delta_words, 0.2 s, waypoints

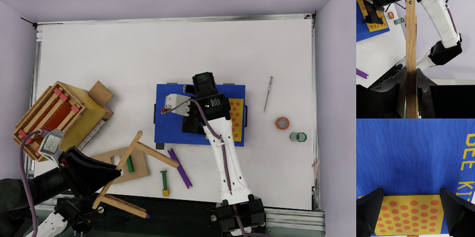R -19 792 62, -34 94 2, 11 1 99, 90. L -223 523 -91, 87 25 43, 39 -88 -28, 14. Camera 896, -13 99 5, 99 13 0

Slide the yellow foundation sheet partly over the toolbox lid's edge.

R right 19 down 2 away 19 tipaway 1 cw 10 L right 0 tipaway 0 close 14
